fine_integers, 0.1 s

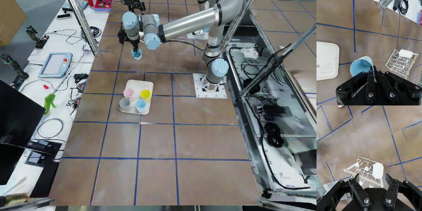R 611 -151 262, -19 3 -98, 91 -37 -18, 84. L 600 217 229, 0 -42 -91, 1 -91 42, 3. Camera 456 1067 910, -3 -48 -88, -100 -1 4
61098,-15070,26155,-24853,-16887,2080,8394,60004,21701,22890,27045,187,15,342

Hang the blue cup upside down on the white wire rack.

58811,-10759,29958,-21573,-16994,-2934,8400,56770,13611,29538,23415,162,36,0
